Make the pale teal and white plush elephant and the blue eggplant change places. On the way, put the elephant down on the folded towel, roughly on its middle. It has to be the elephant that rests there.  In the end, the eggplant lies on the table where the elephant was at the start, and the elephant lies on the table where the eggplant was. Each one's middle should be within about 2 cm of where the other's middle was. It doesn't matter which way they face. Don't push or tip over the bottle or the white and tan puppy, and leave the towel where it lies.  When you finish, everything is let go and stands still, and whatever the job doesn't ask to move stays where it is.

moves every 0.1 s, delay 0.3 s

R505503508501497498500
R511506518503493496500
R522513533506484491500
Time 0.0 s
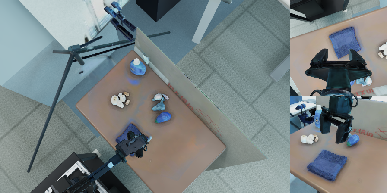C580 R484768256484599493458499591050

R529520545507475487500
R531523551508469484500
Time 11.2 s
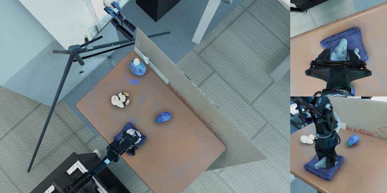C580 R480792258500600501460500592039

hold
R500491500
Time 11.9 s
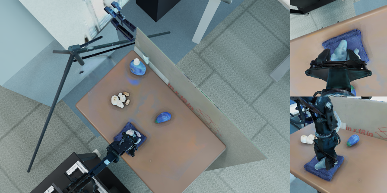C580 R479789257499600499460500592043

R544496530504497494500
R542503528503497495500
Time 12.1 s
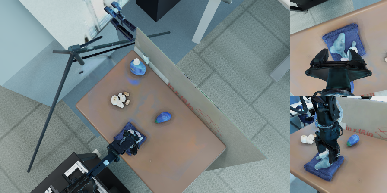C580 R485783262504600504458498591049

R531504521502497497500
R520503513
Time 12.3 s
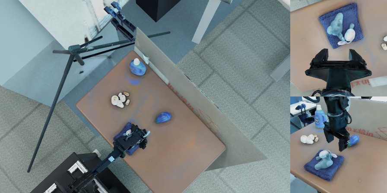C580 R494782268508599507455497589049

R509502506
R502500503
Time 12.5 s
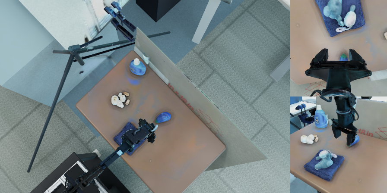C580 R501782272511599509453498588049

hold
hold
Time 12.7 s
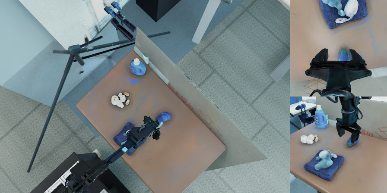C580 R504783274512599509453497588049

hold
hold
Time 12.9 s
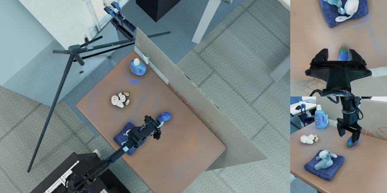C580 R504783274512599509453497588049

hold
hold
R507501508499500502500
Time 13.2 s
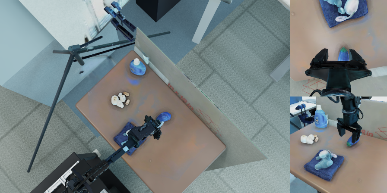C580 R504783274512599509453498588049

R515503516498501503500
R522509524495502506500
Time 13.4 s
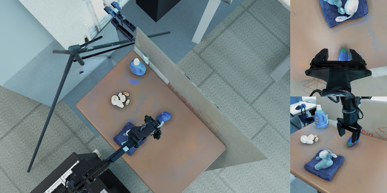C580 R504783274511599509453497588049

R525514528493503509500
R519523522495502506500
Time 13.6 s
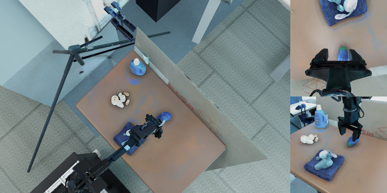C580 R507782277510599508453498588049

R510531513497502504500
R502526506498502502500
